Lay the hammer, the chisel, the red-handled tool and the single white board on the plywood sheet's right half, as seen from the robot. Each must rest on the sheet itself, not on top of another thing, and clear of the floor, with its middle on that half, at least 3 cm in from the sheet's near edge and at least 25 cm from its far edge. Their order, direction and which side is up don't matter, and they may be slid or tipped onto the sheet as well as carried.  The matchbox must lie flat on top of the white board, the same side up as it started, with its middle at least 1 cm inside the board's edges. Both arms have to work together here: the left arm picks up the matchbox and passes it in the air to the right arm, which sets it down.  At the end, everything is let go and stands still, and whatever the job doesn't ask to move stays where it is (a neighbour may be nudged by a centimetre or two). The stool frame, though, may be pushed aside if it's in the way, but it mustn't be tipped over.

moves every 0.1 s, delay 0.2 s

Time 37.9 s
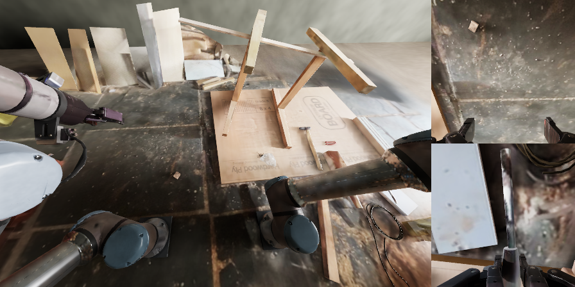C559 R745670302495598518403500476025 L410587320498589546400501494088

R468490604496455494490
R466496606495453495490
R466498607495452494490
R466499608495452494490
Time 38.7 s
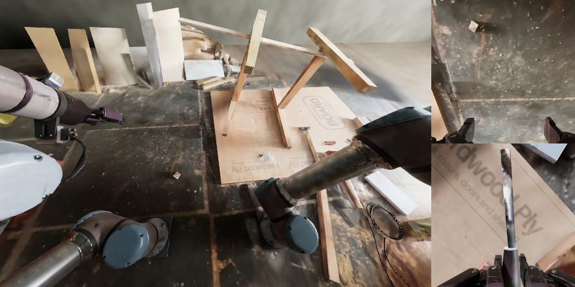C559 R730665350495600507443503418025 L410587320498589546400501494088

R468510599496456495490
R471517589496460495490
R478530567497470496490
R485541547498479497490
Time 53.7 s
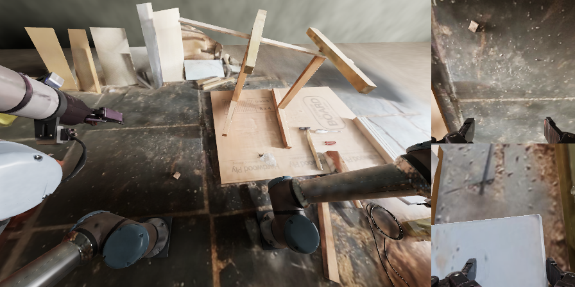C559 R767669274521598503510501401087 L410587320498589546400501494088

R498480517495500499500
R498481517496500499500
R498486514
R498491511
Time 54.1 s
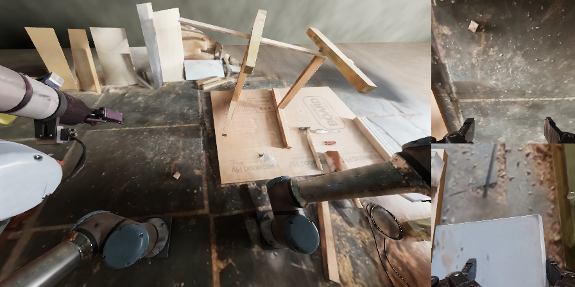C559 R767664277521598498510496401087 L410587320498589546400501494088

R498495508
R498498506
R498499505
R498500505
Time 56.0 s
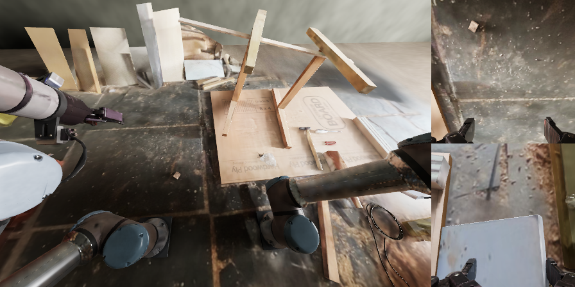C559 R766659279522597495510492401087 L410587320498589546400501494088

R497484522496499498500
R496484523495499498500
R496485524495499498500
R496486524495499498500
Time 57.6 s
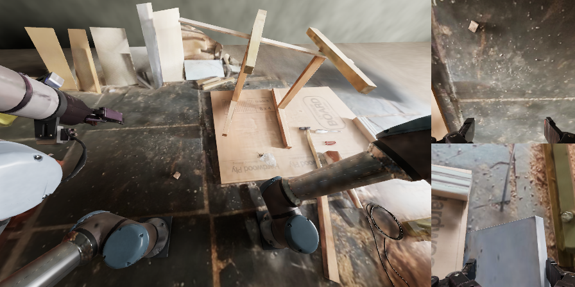C559 R765645298530593479510475404087 L410587320498589546400501494088

R496497526495500499500
R496498526495500499500
R496499526495499498500
R496499527495499498500
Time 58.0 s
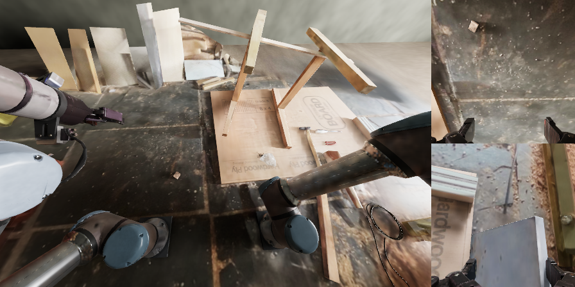C559 R764643304532591475510470405087 L410587320498589546400501494088

R496500527495499498500
R496501527495499499500
R496502527495499499500
R496502526495499499500
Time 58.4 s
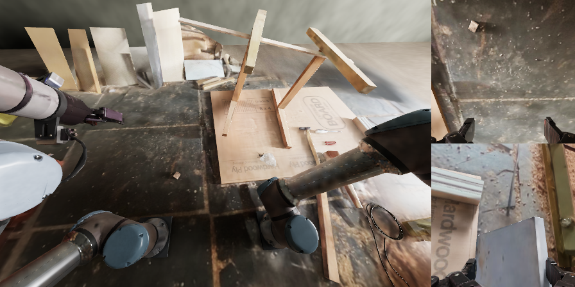C559 R764642309534590472510467406087 L410587320498589546400501494088

R496503526495499499500
R496503526496499499500
R496504526496500499500
R496504527497500499500
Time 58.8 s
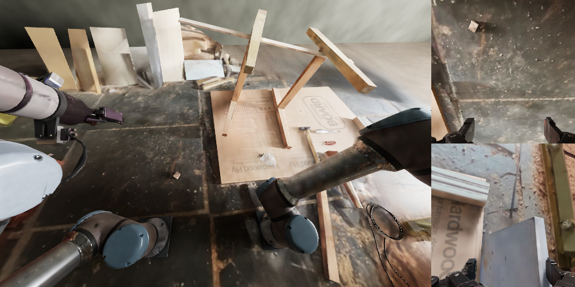C559 R763641316535588468510462408087 L410587320498589546400501494088

R496504525
R496505524
R497505517
R497504512
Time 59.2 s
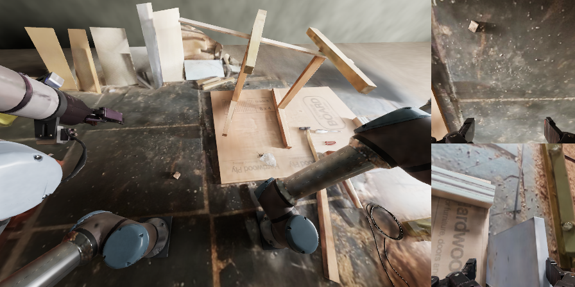C559 R762641321537586465509460409087 L410587320498589546400501494088

R498504507
R498504505
R498504503
R499504502
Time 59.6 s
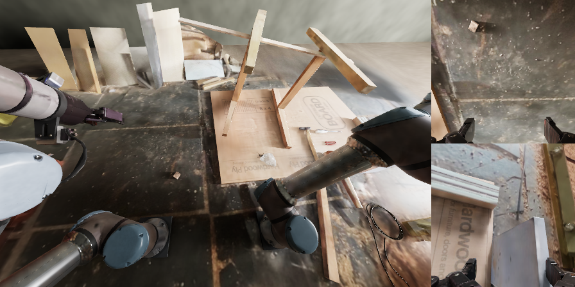C559 R762642324537586465509459409087 L410587320498589546400501494088

R499504502
R499504502
R499504502
R498504502
R498504502
R498504502
R498504502
R498504501
R498499502
R498495502
R500494494501500501500
R503493486502500501500
R504494479507500503500
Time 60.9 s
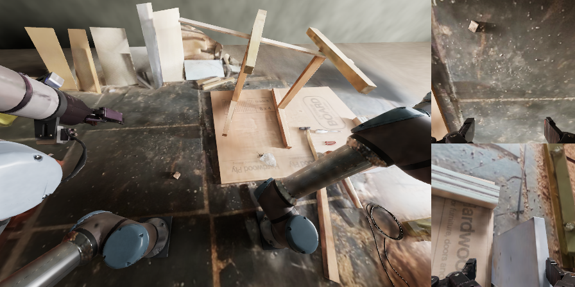C559 R762642325536586465509459409087 L410587320498589546400501494088

R505495474511501504500
R502500478518501507500
R501503482523501509500
R499504487527502510500
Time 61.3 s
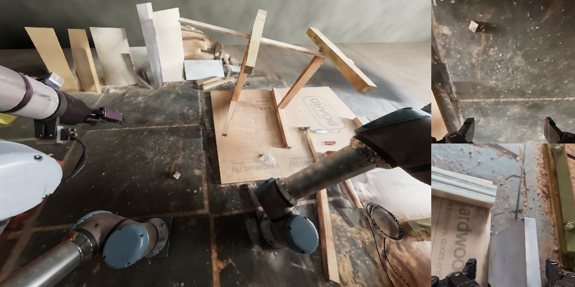C559 R763640321534589469510463407087 L410587320498589546400501494088

R498505490529502511500
R498504493526502510500
R498503495521501508500
R498502497514501505460
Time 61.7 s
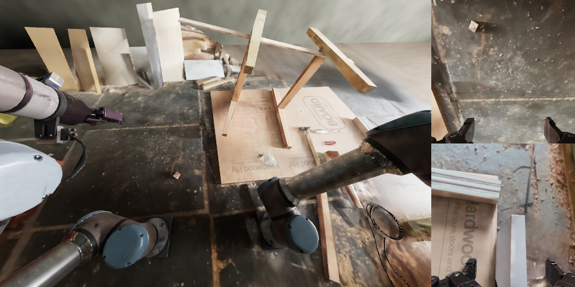C559 R763642317527596487511484402087 L410587320498589546400501494088

R498501499509500503460
R498500500505500502460
hold
R499499501501500500460
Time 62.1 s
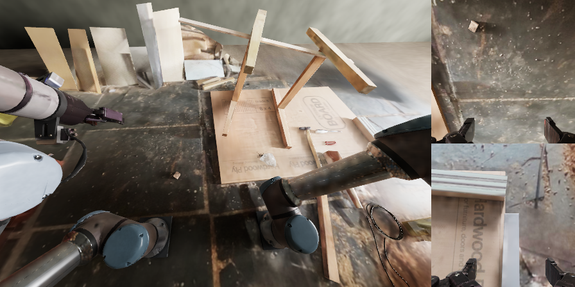C559 R763642316521598500510498401079 L410587320498589546400501494088

R499499500501500500460
R499499500500500500460
R499499500500500500460
R499499501500500500466
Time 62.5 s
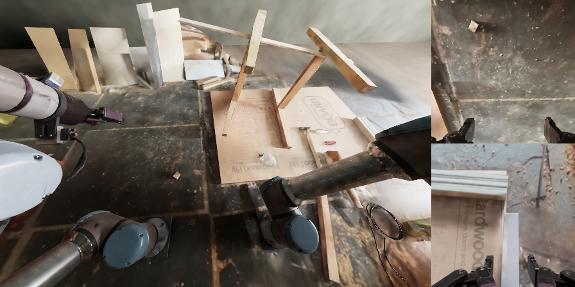C559 R763642316521598502510500401040 L410587320498589546400501494088

R499499501500500500480
R499499501500500500480
R499499501500500500480
hold
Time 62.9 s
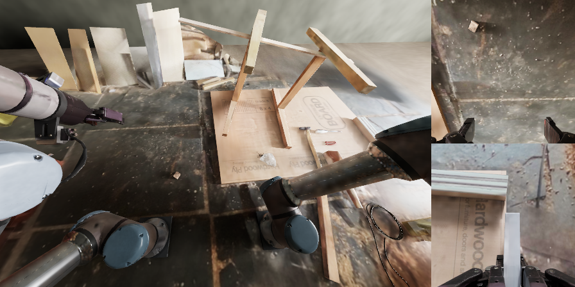C559 R762642316521598502510499401020 L410587320498589546400501494088

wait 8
R501495499
R501489498
R501477497
R501467495
R501468499504500500490
R500473503508500501490
R499484514516500502490
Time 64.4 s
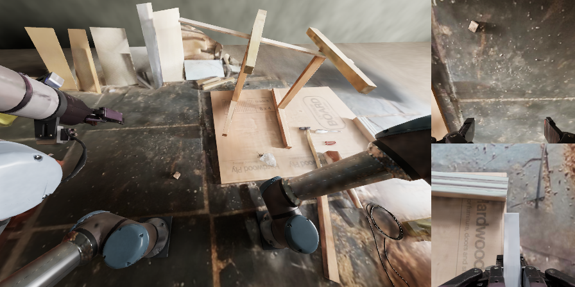C559 R762638316521598502510500401020 L410587320498589546400501494088

R498494523523500502490
R498504532529500503490
R497512537533500503490
R497520542535500503490
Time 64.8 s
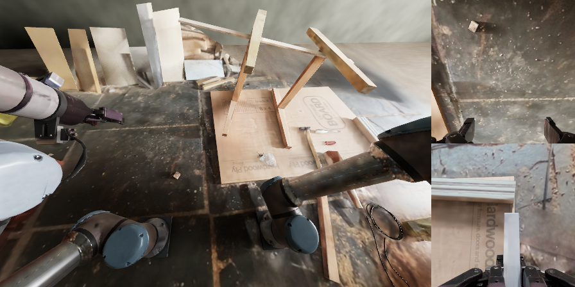C559 R762633319519597513511511401020 L410587320498589546400501494088

R496526545537500504490
R496532546537500504490
R496538545536500504490
R496536537530500504490
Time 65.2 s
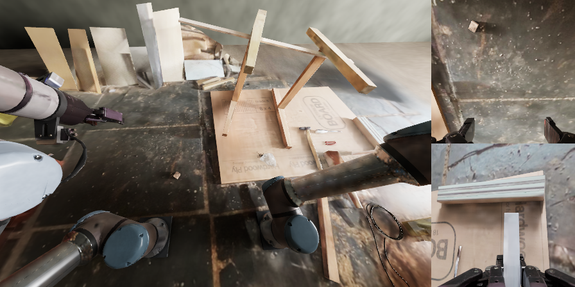C559 R761636329517590540510539409020 L410587320498589546400501494088

R497531529524500503490
R498521519518500502540
R498513511514501502540
R499507505512501502540
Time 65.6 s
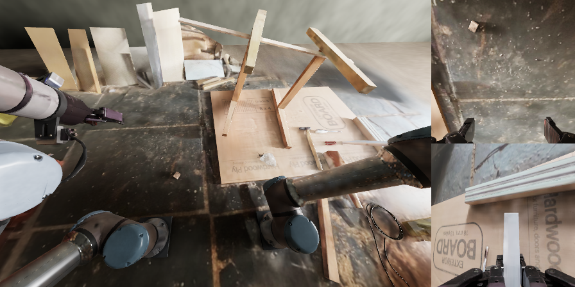C559 R760643338515578561509560421020 L410587320498589546400501494088

R500503501511501502540
R500502499512500502531
R500501498512500502515
R500508493511500502500
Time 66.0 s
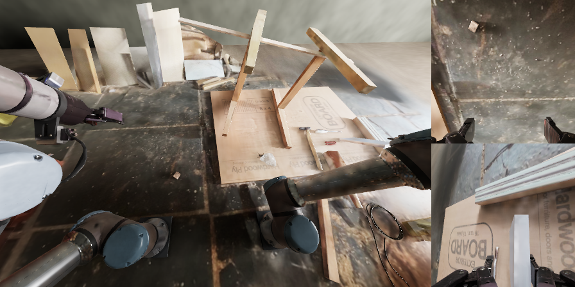C559 R760645341514569571508571430053 L410587320498589546400501494088

R501514488510500502500
R502525481507500501500
R503533476504500501500
R503541472
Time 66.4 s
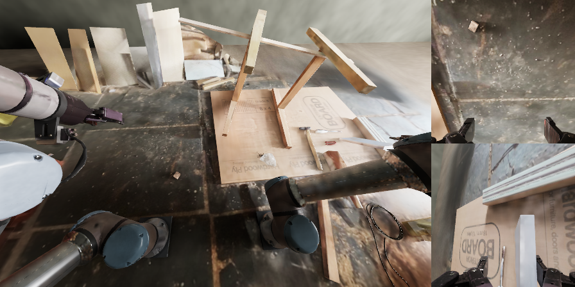C559 R759645341513562577507577437061 L410587320498589546400501494088

R503547471
R503551471
R503553472
R502554475
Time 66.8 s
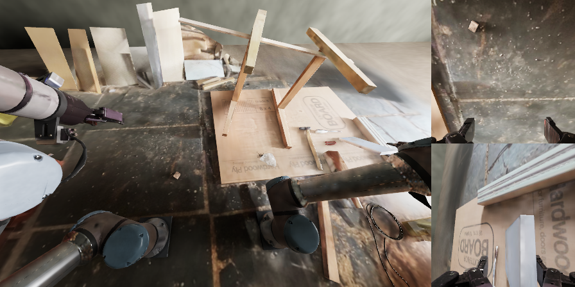C559 R760653335513560579507579439061 L410587320498589546400501494088

R502553477
R502551478
R501549479
R502543479
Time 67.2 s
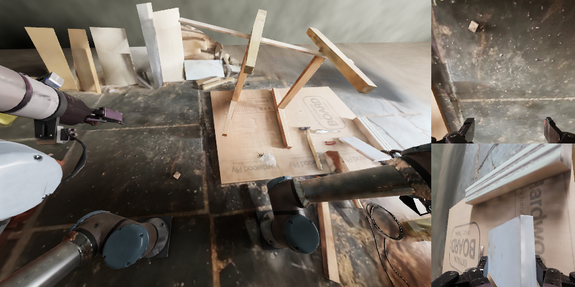C559 R761665329513560579507579439061 L410587320498589546400501494088

R501538479
R502532478
R502528477
R502522476
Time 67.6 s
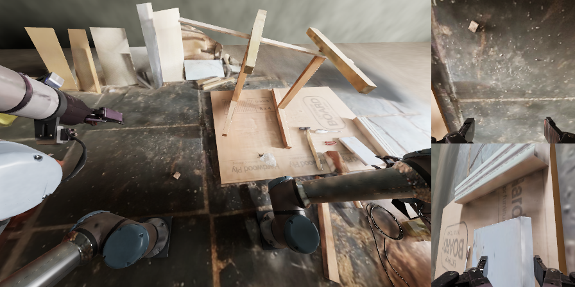C559 R761674325513560579507579439061 L410587320498589546400501494088

R502516475
R501512481
R500509486
R500507491
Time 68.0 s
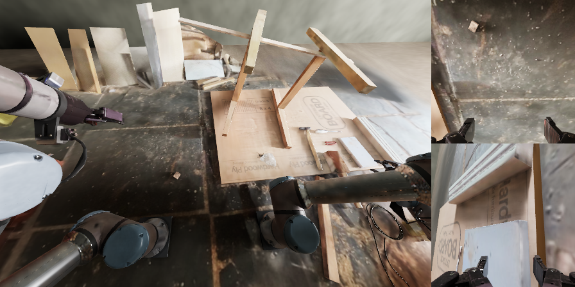C559 R762679320513560579507579439061 L410587320498589546400501494088

R499506495
R499505496
R499505497
R499505498
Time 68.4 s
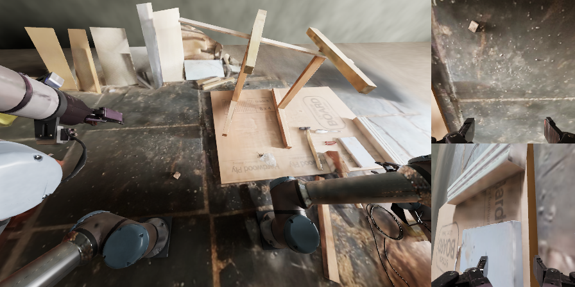C559 R762679317513560579507579439061 L410587320498589546400501494088

R499505498
R500505498
R500505498
R500504498
R500504498
R500504498
R500504498
R500504498
R500504498
R500504498
R500503499
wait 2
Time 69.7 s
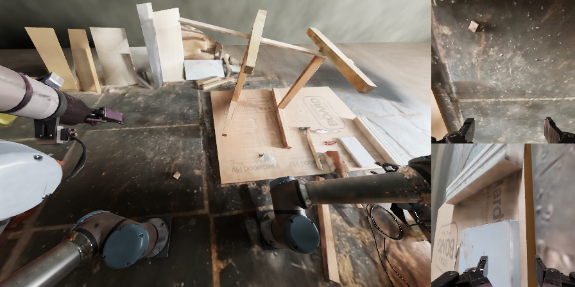C559 R762680317512560579507579439061 L410587320498589546400501494088

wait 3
R500493500
R500487500
R500471500
R500455500
R495436500
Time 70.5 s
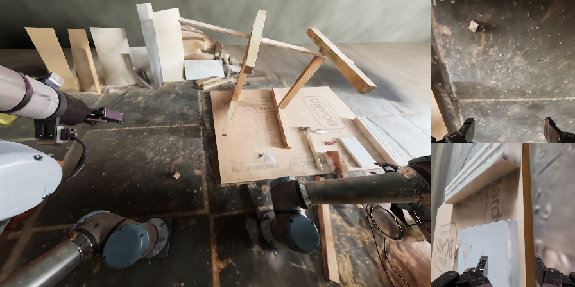C559 R762680317512560579506579439061 L410587320498589546400501494088

R491421500499500501500
R473421501497499503491
R457427501495498505491
R432445501492497508491
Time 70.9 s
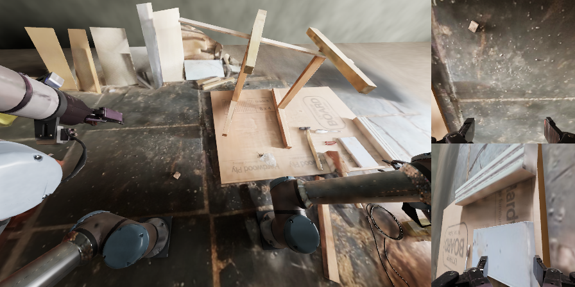C559 R761667317512561579506579438061 L410587320498589546400501494088

R412464502489496510490
R397479502488496511500
R388489502487496512500
R384495502486495513500
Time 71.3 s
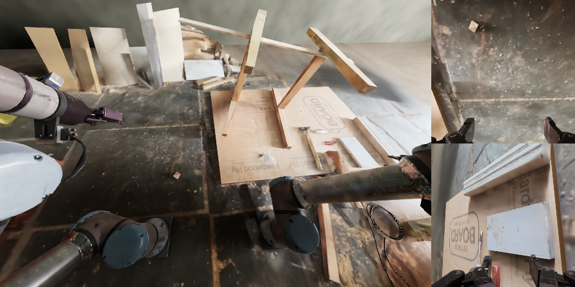C559 R748653317507566575503575434052 L410587320498589546400501494088

R382498502486495513500
R381499501486495514500
R380500501486495514500
R380500501486495514500
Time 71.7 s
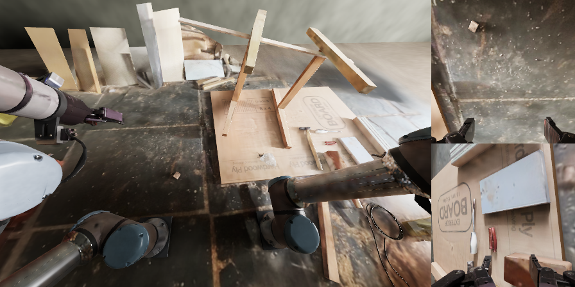C559 R721651317497574567498567426051 L410587320498589546400501494088

R380500501486495514500
R380500501486495513500
R380500501486496513500
R380500500486496513500 L503506500498501500470
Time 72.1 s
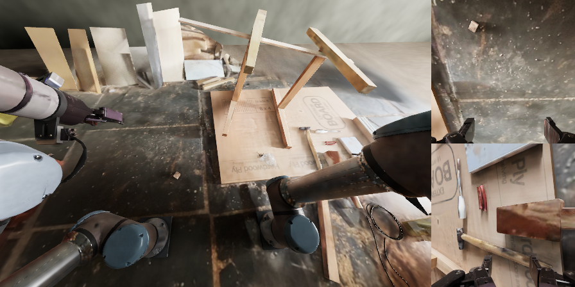C559 R693651317486580558494557418051 L410587320498589546400501494088

R381501500486496513500 L506511499496502501470
R381501500486495514500 L513527498491505502470
R381501500485495514500 L520542497486507503490
R381501500485495514500 L530563496479511505479
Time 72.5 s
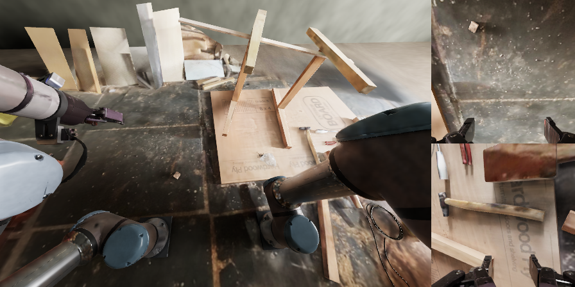C559 R665651317475585547492547412051 L411588320498589545400500495083

R381500500485495513500 L538579494474513506494
R381500499486495513500 L545592493470515507500
R381500499486495513500 L549600492467517508500
R381500499486495513500 L551604491465518508500
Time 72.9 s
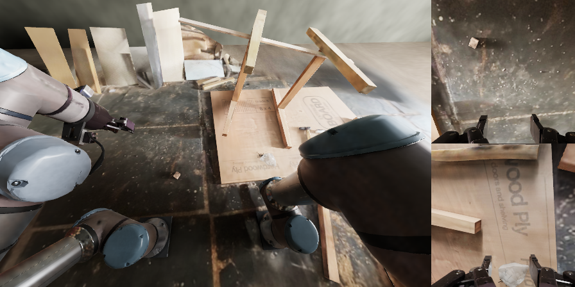C559 R636651317464586536491535407051 L417601320498595532400497503057

R381500499486495514500 L551606491464518509500
R381500499485495514500 L552607490464518509500
R381500499485496514500 L551608490464518509500
R383500499486496513500 L551607490464518509500
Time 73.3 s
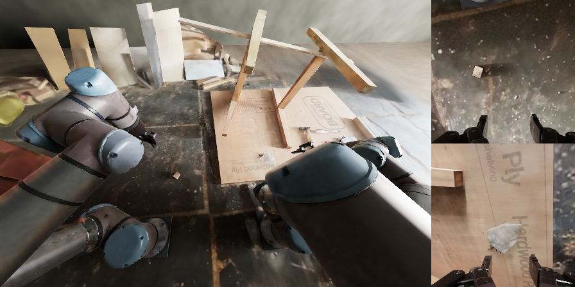C559 R608651318453585524492523403051 L429625319494600504402494518057

R386500499486496513500 L550605490464518508500
R399500498488496511500 L546595491468516507500
R412500498489497510500 L541585492471515506500
R430499498491497508500 L532566494478512505500
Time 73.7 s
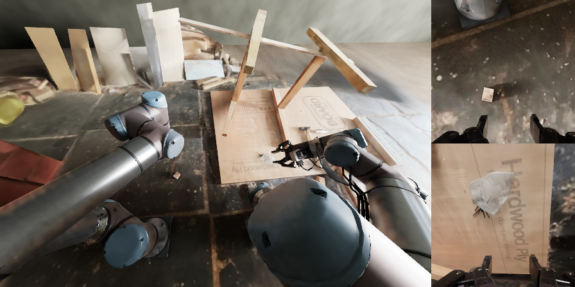C559 R581651318443581512493510401051 L441651317486596476406495535057

R443499498493498507500 L525551495483509504500
R461500498495498505500 L516533497489506502500
R475500498497499503500 L510519498494503501500
R486500499 L506510500497502501500
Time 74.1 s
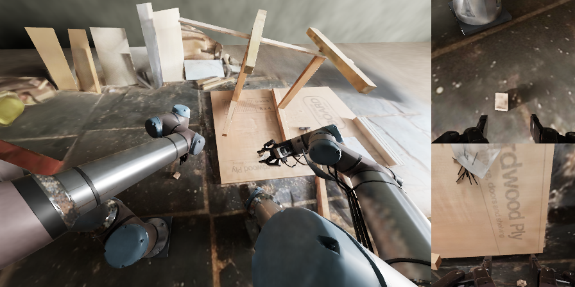C559 R563651317438578504496502400051 L449668315478589459411499545057

R492500499 L503505500
R496500499 L502502500
R497500500
R498500500
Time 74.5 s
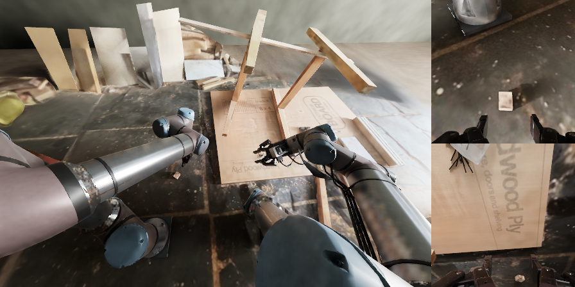C559 R558651317436577502496500400051 L451671315477587456412500547057

R498500500
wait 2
L499505499
L498510496
L495525490500499500500
L491538483
L489547478
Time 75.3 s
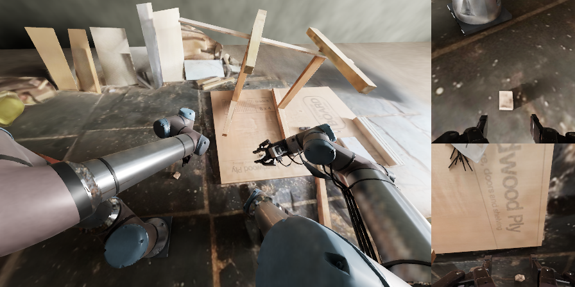C559 R558651317436577502496500400051 L451672315476587456412500547057

L487553475
L488546477
L490538480
L493526486
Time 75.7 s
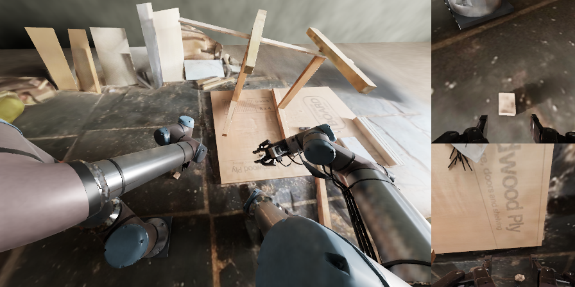C559 R558651317436577502496500400051 L449682310476587456412499547057

L495516491
L497509494499499499460
L498504496499499499460
L499502498499499500460
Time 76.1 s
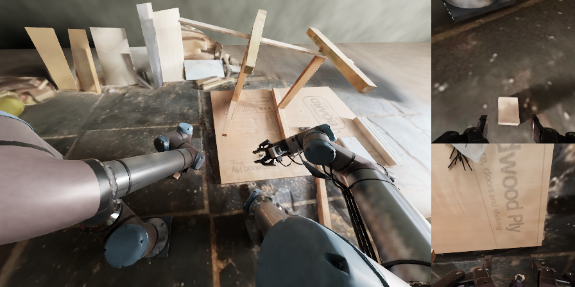C559 R558651317436577502496500400051 L447690307476587456411499547057

L499501498
L499501499500500500460
L499500499500500500467
L499500499500500500473
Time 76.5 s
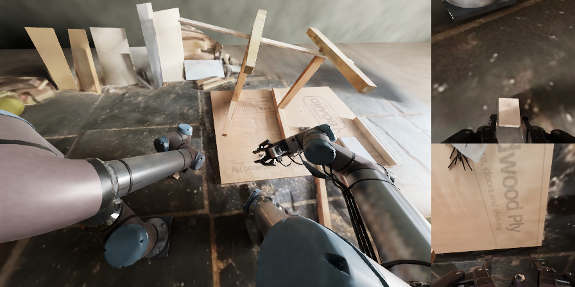C559 R558651317436577502496500400051 L447690306477586455411500546030

L499500499500500500473
L499500499500500500473
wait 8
L500495500
L500489500
L502473501500499500490
L504458501
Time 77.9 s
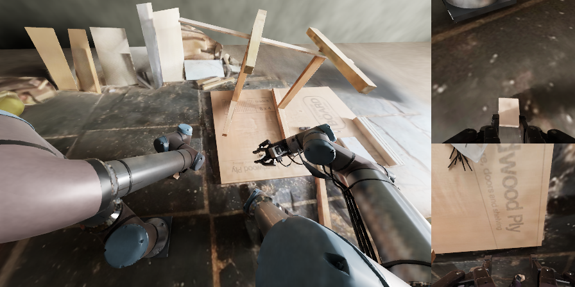C559 R558651317436577502496500400051 L447690306477586455411500546027

L517446503500491500490
L529438504500483500490
L550445505500471499490
L568454507500460499490
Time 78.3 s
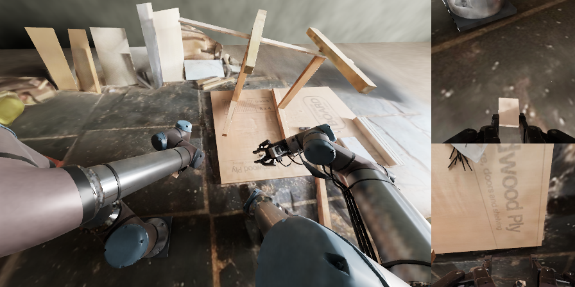C559 R558651317436577502496500400051 L448682306477586455410500544027

L582466508500452499490
L591476509500447500490
L595482510500445500490
L597486510500443500490
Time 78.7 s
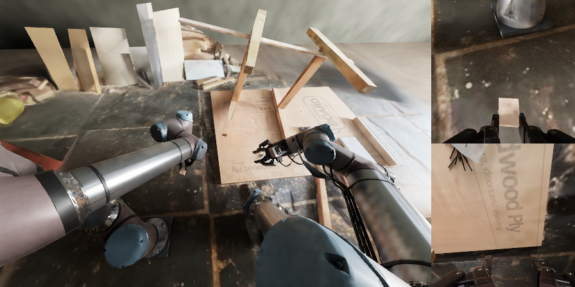C559 R558651317436577502496500400051 L462671307492587451401500516027

L598488511499443500490
L599488511499443500490
L598490510499443500490
L598490510499443499490
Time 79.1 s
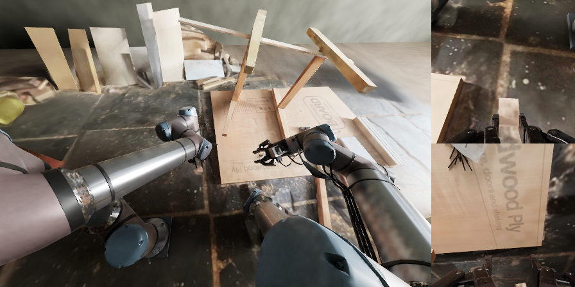C559 R558651317436577502496500400051 L485667310515587453405500469027

L598490509499442499490
L597490509499442499490
L596489509499443499490
L594489509499444499490
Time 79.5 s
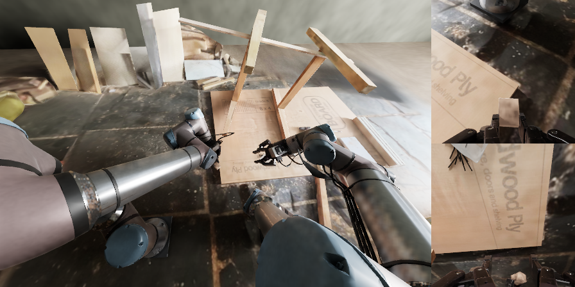C559 R558651317436577502496500400051 L508665313535587466430500429027

L585491508499450499490
L575492507499455498490
L559494506499465498490
L545495504499473498490
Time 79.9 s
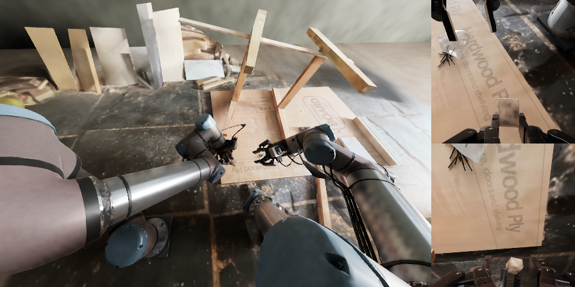C559 R558651317436577502496500400051 L530663316546587485468500405027

L529497503499483499490
L518498502500490499490
L510499501500495500490
L506500501
